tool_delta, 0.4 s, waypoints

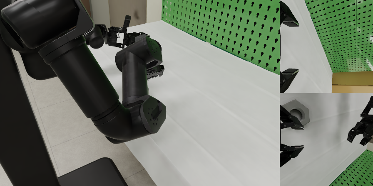R 59 514 860, 17 71 68, 95 -30 8, 45. L 61 477 1129, 98 19 -2, -5 17 -98, 105. Camera 645, 0 58 81, 100 0 0

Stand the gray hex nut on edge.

R516462524535478467499 L484517480476493504500
